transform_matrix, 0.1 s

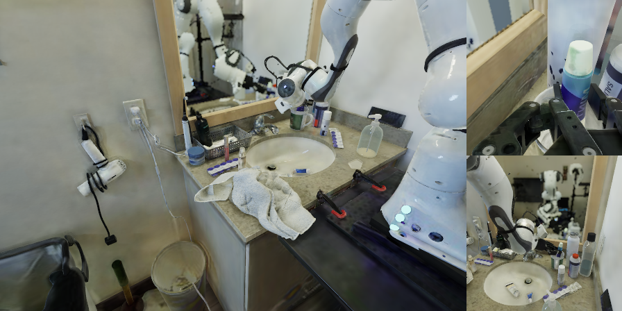R 652 -281 131, 43 -79 -45, -88 -48 -1, 33. Camera -99 616 512, 72 -46 -52, -55 -84 -1
matrix: 0.204 -0.879 0.430 0.652 -0.396 -0.476 -0.785 -0.281 0.895 -0.011 -0.445 0.131; gripper: 0.033

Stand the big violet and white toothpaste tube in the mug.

matrix: 0.196 -0.882 0.428 0.657 -0.377 -0.470 -0.798 -0.283 0.905 -0.005 -0.425 0.129; gripper: 0.000
